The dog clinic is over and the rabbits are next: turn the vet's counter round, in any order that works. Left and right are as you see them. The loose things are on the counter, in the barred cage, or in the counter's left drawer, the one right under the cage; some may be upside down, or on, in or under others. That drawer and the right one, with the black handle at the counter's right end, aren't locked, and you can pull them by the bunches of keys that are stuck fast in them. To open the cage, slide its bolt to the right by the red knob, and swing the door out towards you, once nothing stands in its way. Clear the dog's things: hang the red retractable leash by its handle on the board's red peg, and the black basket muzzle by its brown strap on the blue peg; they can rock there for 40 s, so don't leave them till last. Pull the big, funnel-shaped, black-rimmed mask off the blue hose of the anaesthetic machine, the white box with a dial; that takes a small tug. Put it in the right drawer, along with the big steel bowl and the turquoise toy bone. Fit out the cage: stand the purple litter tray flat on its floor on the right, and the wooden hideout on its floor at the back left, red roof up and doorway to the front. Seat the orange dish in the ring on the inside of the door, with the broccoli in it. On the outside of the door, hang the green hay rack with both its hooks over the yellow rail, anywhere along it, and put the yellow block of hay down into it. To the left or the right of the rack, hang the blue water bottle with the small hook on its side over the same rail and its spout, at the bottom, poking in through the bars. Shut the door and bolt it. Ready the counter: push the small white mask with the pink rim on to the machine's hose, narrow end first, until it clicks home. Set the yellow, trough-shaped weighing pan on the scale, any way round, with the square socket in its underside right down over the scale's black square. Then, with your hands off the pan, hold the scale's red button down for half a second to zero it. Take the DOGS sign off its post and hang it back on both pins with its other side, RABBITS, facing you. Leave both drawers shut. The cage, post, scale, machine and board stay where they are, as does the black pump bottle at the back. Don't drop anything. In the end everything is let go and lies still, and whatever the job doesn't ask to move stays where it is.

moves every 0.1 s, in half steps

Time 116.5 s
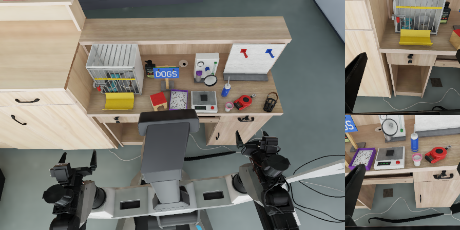C563 R574672320495521598599513502105 L408675302490512599599501510105

L496492506495498490460
L495484514490496479460
L494476524486494473460
L490474529484492469460
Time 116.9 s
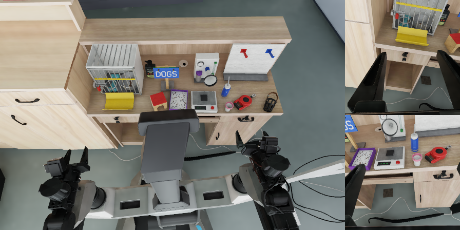C563 R574672320495521598599513502105 L406672305486520597598486517050

L489476537482490468467
L499476542482494468483
L492480550482488470500
L494484554482486470500
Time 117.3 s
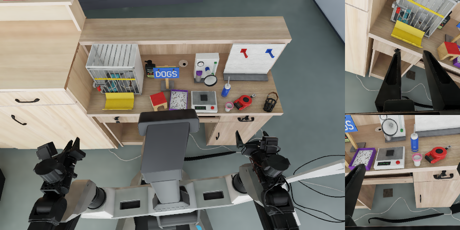C563 R574672320495521598599513502105 L404667313484533593590466528025

L493492560482484470500
L497494566484484473500
L502504572484484473500
L506508577484482473500
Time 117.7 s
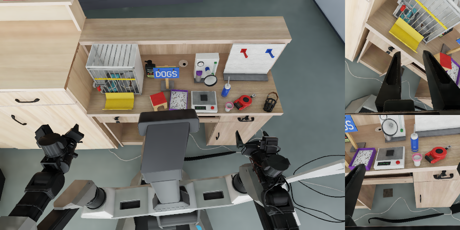C563 R574672320495521598599513502105 L402666325479546586575451545025

L506510549487490485500
L510514549489492489500
L511518559489484483500
L513522557489490485500
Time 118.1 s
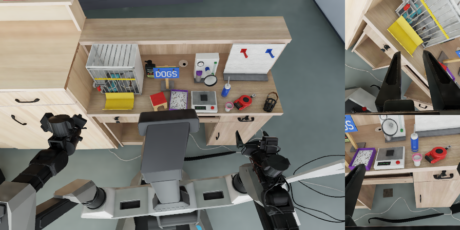C563 R574672320495521598599513502105 L402669336475555580564447556025

L516526555491490487500
L515530559491484485500
L519534562489486487500
L521540558491486487500
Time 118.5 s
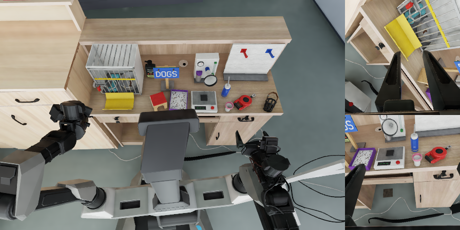C563 R574672320495521598599513502105 L404674347472561574551444565025

L523546558491484487500
L525550560491484489500
L519534538494492496500
L519538534494492496500
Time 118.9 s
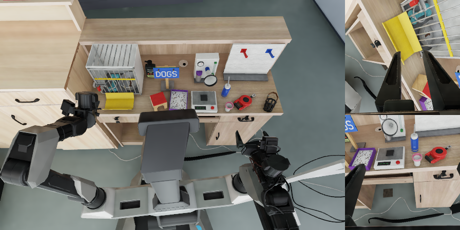C563 R574672320495521598599513502105 L407682356468566568539444573025

L523544540497486492500
L530560549493486491500
L522542530494492496500
L522542528496492498500
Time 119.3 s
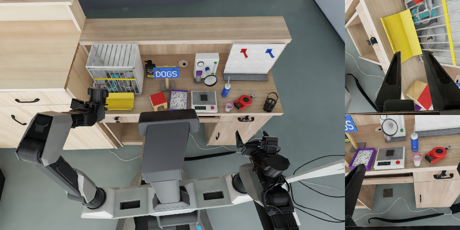C563 R574672320495521598599513502105 L410690362465569563530444577025

L524550532498486496500
L531568537494486496500
L524548522494494498500
L524546520496494498500
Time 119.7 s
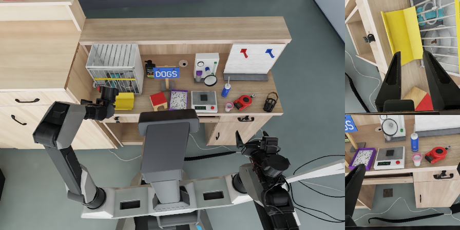C563 R574672320495521598599513502105 L413699368460570559520444580025

L526554524500488496500
L532574527496488498500
L523552514496494500500
L523548512498494498500
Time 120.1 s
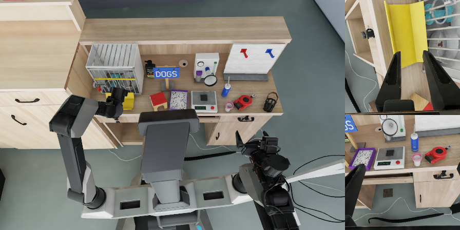C563 R574672320495521598599513502105 L416709372457572555512444582025

L523556514500488498500
L527568514498490500500
L523556508498494500500
L520542504500496500500
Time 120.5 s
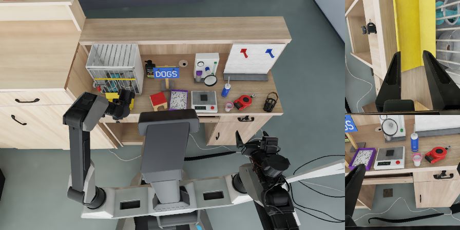C563 R574672320495521598599513502105 L419719374453572551505444583025

L518534503500496500500
L518532503500496500500
L516530501
L514524499498500500500
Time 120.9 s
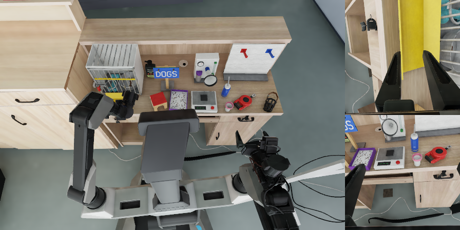C563 R574672320495521598599513502105 L421724375451571550502443582025

L512520499500498500500
L512518501
L512520499500500500500
L512520501500498498500
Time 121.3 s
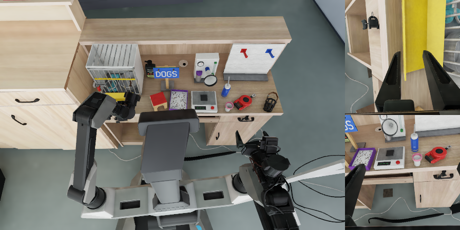C563 R574672320495521598599513502105 L422727376450571550500443582025

L510516501
L510510499
L508506497
L508504499
L508504499
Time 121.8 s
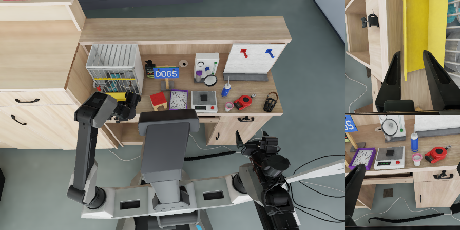C563 R574672320495521598599513502105 L422728376450571550499442582025

L508504499
L504504496
hold
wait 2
L487524513498502502500
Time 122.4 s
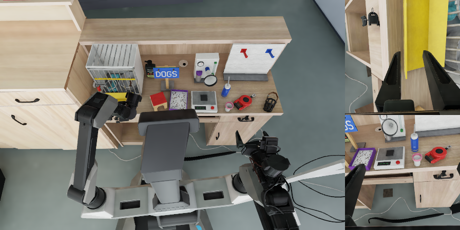C563 R574672320495521598599513502105 L423729376451571550500442582025

L474548526
L476542520
L470540522
L472538530
